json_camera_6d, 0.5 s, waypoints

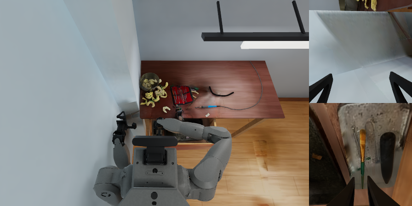R 50 211 1430, 4 30 95, -99 -11 8, 20. L -231 104 1233, 4 -66 75, 0 75 66, 89. Camera 1278, -2 -43 -90
{"right": {"position": [0.050, 0.211, 1.430], "rotation": [-0.124, 0.947, -0.297, -0.992, -0.106, 0.075], "gripper": 0.020}, "left": {"position": [-0.231, 0.104, 1.233], "rotation": [0.999, 0.027, -0.024, -0.004, 0.749, 0.662], "gripper": 0.089}}

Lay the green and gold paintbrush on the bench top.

{"right": {"position": [0.047, 0.226, 1.468], "rotation": [-0.114, 0.948, -0.298, -0.993, -0.097, 0.072], "gripper": 0.019}, "left": {"position": [-0.231, 0.104, 1.233], "rotation": [0.999, 0.027, -0.024, -0.004, 0.749, 0.662], "gripper": 0.089}}
